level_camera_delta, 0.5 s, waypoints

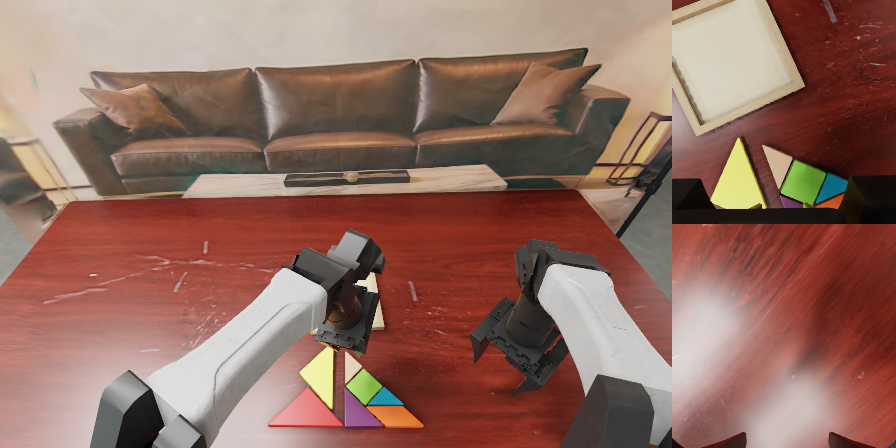R 267 615 283, 7 100 3, 64 -2 -77, 71. L 13 599 320, 21 93 30, 93 -10 -34, 36. Camera 702, -1 68 73, 100 1 0

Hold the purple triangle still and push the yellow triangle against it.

R472501497502502501443 L468504518486449497499
